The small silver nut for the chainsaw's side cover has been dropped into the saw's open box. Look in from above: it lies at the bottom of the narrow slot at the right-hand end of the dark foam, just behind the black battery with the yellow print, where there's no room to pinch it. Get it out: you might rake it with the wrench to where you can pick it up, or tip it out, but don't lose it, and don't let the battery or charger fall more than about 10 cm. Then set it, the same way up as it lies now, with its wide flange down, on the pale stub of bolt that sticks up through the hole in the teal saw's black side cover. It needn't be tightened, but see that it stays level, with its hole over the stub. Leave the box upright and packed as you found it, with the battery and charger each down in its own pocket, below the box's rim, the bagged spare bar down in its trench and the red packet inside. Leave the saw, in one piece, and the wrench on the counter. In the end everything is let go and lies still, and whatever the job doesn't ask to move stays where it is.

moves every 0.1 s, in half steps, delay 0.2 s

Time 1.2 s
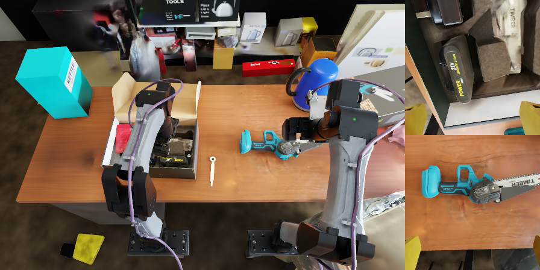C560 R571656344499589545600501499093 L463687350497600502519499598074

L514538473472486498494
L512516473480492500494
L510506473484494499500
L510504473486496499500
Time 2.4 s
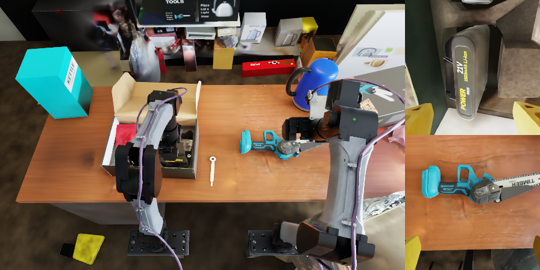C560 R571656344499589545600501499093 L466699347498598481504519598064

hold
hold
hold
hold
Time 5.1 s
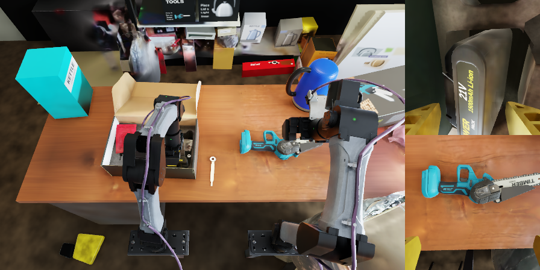C560 R571656344499589545600501499093 L466709343497594465504535593051

L503518490
L503516490
L503514490
L503514490
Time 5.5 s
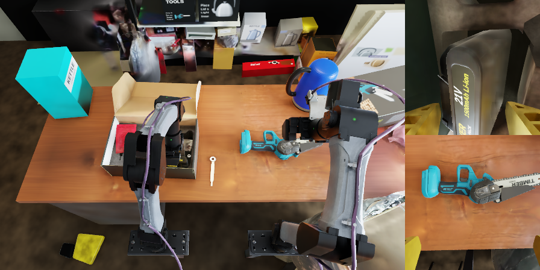C560 R571656344499589545600501499093 L466711344497593464504536593051

L503510492
L502506498
hold
hold
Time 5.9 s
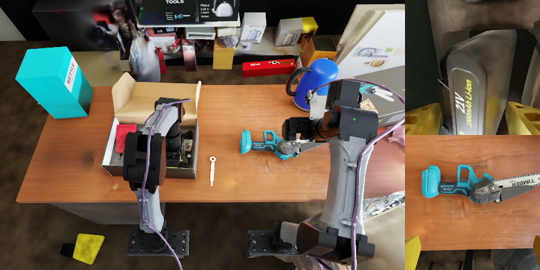C560 R571656344499589545600501499093 L466712342497593463504537593051

hold
L500502502506500500500
L500502504512500499500
L501502508522500498493
L501500514530500500493
L502496520532500499490
L500490528532500499493
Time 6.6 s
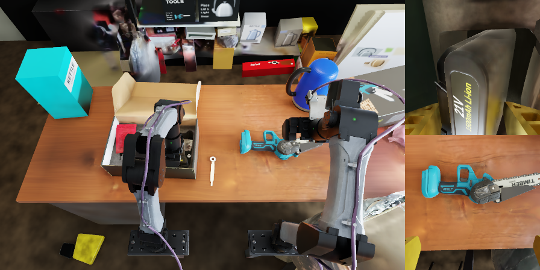C560 R571656344499589545600501499093 L467713342498594467504533594046

L500488528524500500486
L500490526520500500486
L500490522516500501486
L499492518512500501486
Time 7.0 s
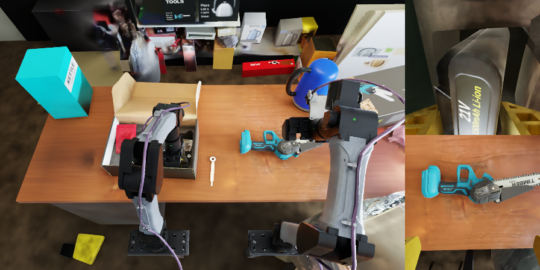C560 R571656344499589545600501499093 L467713343499597475504525597040

L497490506508500501486
L498490506508500501493
L498490506508500501493
L499478508508500501493
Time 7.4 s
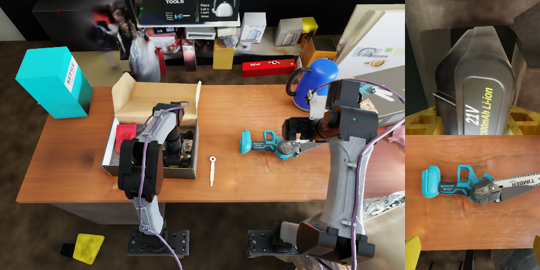C560 R571656344499589545600501499093 L467713345499598478504522598034

L499468508510500501490
L499448508512500501490
L499428508512498501490
L497432506510498501490
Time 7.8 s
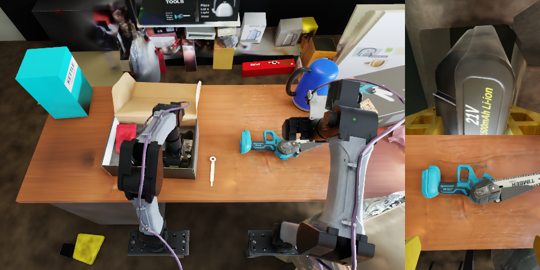C560 R571656344499589545600501499093 L467713345499598480505520598034

L496444502508498501490
L494458495
L493466493
L493468493
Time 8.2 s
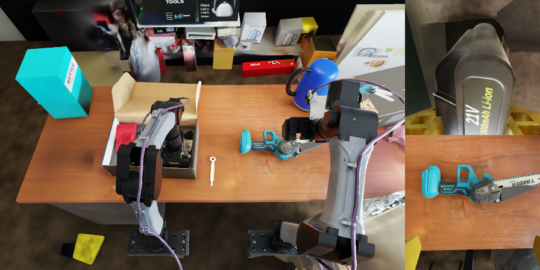C560 R571656344499589545600501499093 L468708347500599485505515599034

L494468495
L494470497
L496476500
L496488498
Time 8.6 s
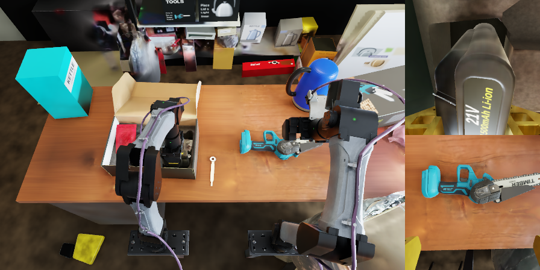C560 R571656344499589545600501499093 L468706346500599484505516599034

L496498498
L496504500
L498504502
L498504504
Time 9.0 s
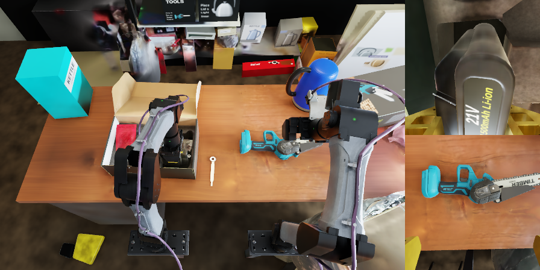C560 R571656344499589545600501499093 L467704345500599485504515599034

L500504502
L500504502
L500504502
L500504502
L500504502
L500504502
L500504502
L500502502
L500504502
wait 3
L500476500504500500490
L500448496510500499490
L500402494522500498490
